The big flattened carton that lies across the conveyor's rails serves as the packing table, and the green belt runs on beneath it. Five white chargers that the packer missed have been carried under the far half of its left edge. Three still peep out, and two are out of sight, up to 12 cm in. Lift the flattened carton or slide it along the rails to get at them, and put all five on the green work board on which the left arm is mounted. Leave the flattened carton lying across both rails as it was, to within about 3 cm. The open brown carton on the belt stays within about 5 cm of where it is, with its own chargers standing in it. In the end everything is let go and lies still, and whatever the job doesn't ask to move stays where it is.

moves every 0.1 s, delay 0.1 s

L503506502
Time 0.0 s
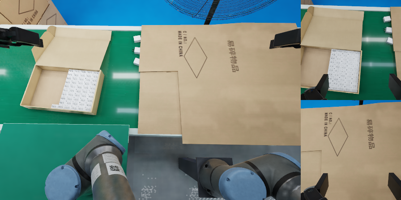C572 R588586314501588547600501496087 L414589319501589546600498501088

L507512504500500498500
L516526508499501495494
L521536511498501493494
L530551516497502489486
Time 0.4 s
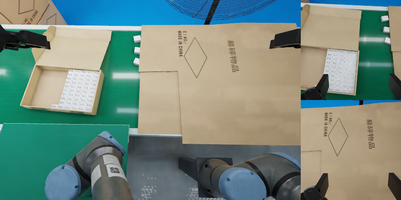C572 R588586314501588547600501496087 L419597321506589545600493500082

L534557518496502486492
L538562519495503483485
L537562519495503482492
L537563519495503481486
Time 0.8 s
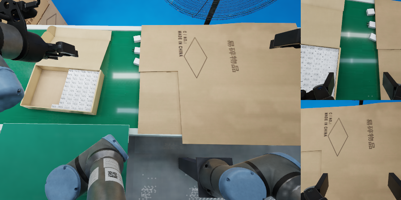C572 R588586314501588547600501496087 L430616327522589541597476498070

L538563520495503480492
L538563519495503479486
L538562519495503479492
L537562519495503480485
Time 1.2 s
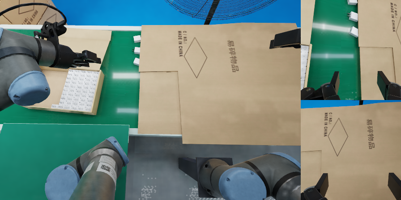C572 R588586314501588547600501496087 L444639334546582534588452497056

L538562519494503481492
L538563519495503482486
L538562519495503483493
L533555517497502487488
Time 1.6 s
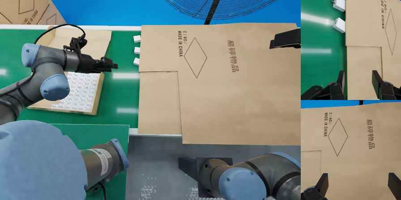C572 R588586314501588547600501496087 L460665342568569526572430498038

L528548514497501490494
L519533510498501494493
L514523506499501496500
L506509504
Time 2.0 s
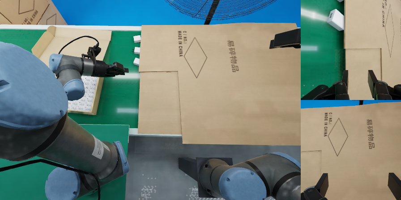C572 R588586314501588547600501496087 L468679346574563523565424499031

L503504501
hold
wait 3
L504506501499501500500
L508512501498502500500
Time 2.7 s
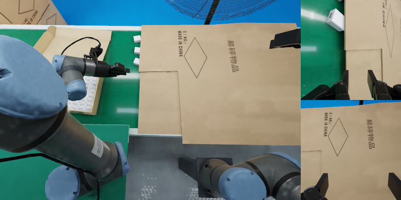C572 R588586314501588547600501496087 L469680346575562523564423499031

L515524502495506500500
L519532502492509500500
L523538502490511500500
L523539502490511500500
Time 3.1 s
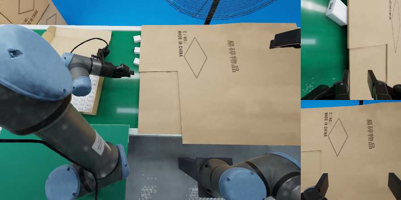C572 R588586314501588547600501496087 L474689347576564512564423499031

L522531501493509500500
L520524501496506500500
L518513500498503500500
L517509501
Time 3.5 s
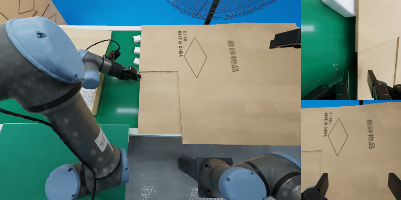C572 R588586314501588547600501496087 L483700347577564499564423499031

L516504501
L515503501
L509501500500500500494
L505501500500500500494
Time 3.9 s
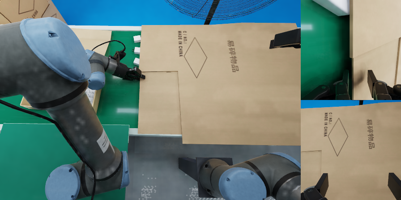C572 R588586314501588547600501496087 L488701347577564498564423499030

L501500500500500500470
L501499500500500500476
L500499500500500500477
L500499500500500500481
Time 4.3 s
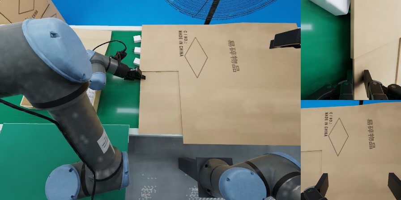C572 R588586314501588547600501496087 L488701347577564498564423499019

L500500500500500500481
L500500500500500500481
L504499500
L509499500
L520498500
L527498500
L535499499
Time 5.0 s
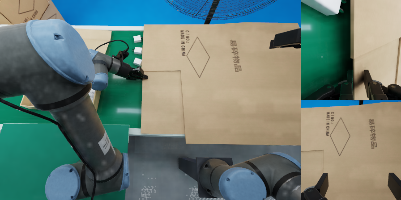C572 R588586314501588547600501496087 L494700347577564498564423499019

L537500500
L539500500
L538500500
L536500499
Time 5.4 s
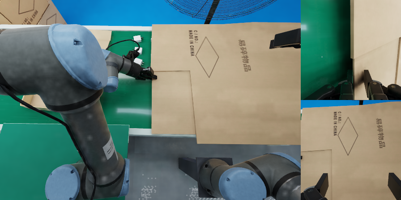C572 R588586314501588547600501496087 L506700347577564498564423499019

L534501500
L525501500
L518501500
L508500500
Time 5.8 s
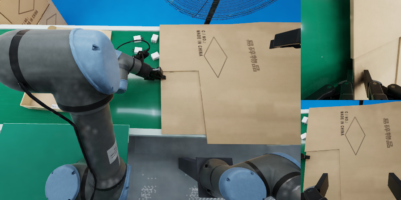C572 R588586314501588547600501496087 L518700346577564498564423499019

L505500501
L502501501500500500514
L502501501500500500512
L501501500500500500512
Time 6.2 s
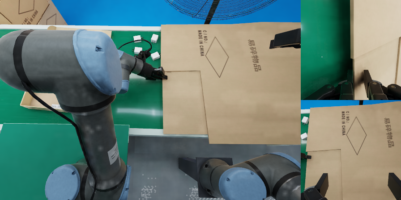C572 R588586314501588547600501496087 L519700347577564498564423499022

hold
hold
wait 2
L492499500
L484497501
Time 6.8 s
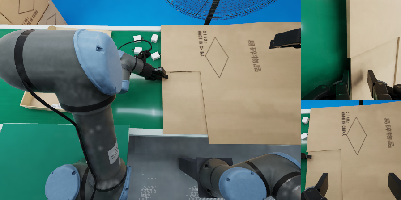C572 R588586314501588547600501496087 L519700347577564498564423499031

L474487504502502502500
L471477508503505503500
L468462519508515509505
L468453530511523513505
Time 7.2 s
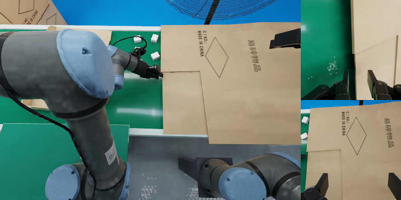C572 R588586314501588547600501496087 L509693349574567495567426492031

L469458543515530517509
L470472548515533518500
L471491556517535519507
L472502559516536520500
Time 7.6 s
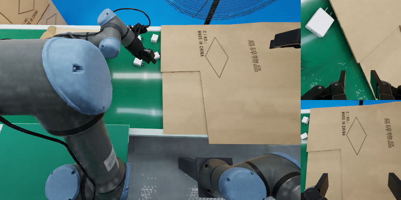C572 R588586314501588547600501496087 L498681367552584484569448450040

L473509563516535520506
L472510565516535520500
L471511569516535519508
L470511572516535519500
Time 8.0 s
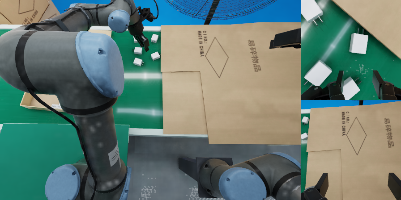C572 R588586314501588547600501496087 L489684388525596486551475418046

L472510568513529516507
L475510561511523513500
L482507543507514508500
L488505529504509505500
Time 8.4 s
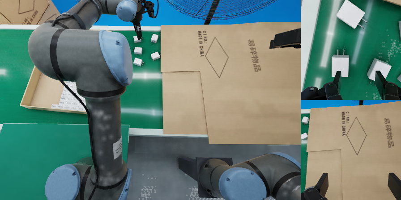C572 R588586314501588547600501496087 L479688414501600499520498402053

L495502512501503502500
L497501505
hold
hold
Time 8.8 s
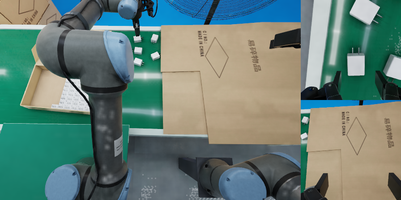C572 R588586314501588547600501496087 L477688417500600500517500402053

hold
L498506500
L497511500
L496524501500499500500
L496533501
L497534500
L499529500
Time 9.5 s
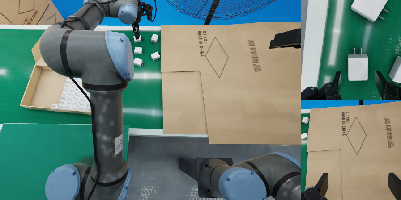C572 R588586314501588547600501496087 L476697418500600500518500402053

L499522500
L500519500
L500510499500499500487
L500504499500499500487
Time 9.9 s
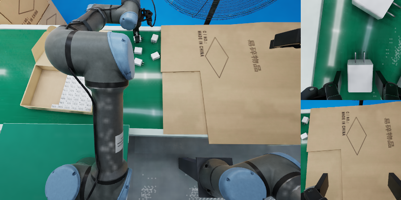C572 R588586314501588547600501496087 L476705418500600500518500402053

L500500499500500500460
L500498500500500500460
L500498500500500500461
L500498500500500500466
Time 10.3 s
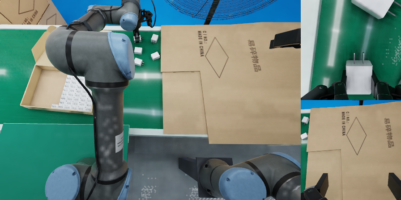C572 R588586314501588547600501496087 L476705418500600499519499402034

L500498501500500500466
L500498501500500500466
hold
hold
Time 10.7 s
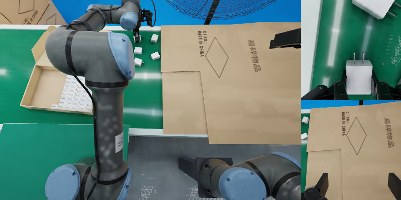C572 R588586314501588547600501496087 L476705418500600499519499402034

hold
L500493500
L500485500
L498468498
L497456496
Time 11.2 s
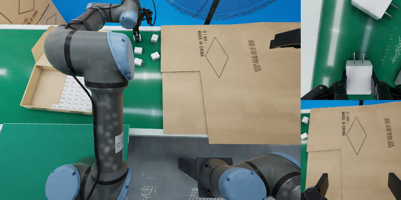C572 R588586314501588547600501496087 L476700417500600499519499402034

L489453484
L482459472500501500490
L470464456
L464465448501502500490
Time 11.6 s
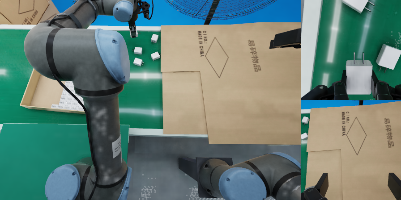C572 R588586314501588547600501496087 L471685411500600499518499402034

L459473440
L459480438500502500490
L458489436500502500490
L457493436
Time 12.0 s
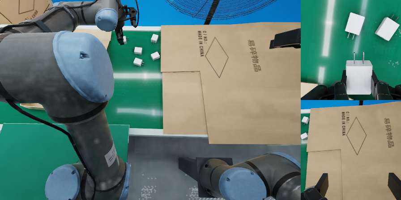C572 R588586314501588547600501496087 L457676389500600500516500401034

L456496436500502500490
L456497436500502499490
L457498435500503499490
L457498436
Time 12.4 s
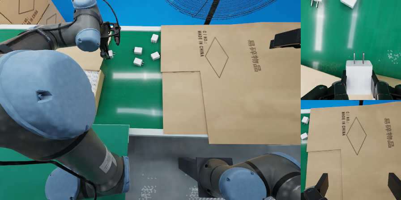C572 R588586314501588547600501496087 L438674362500600500513500401034

L457498436500502500490
L457498436500502500490
L457499435500503500490
L457499435
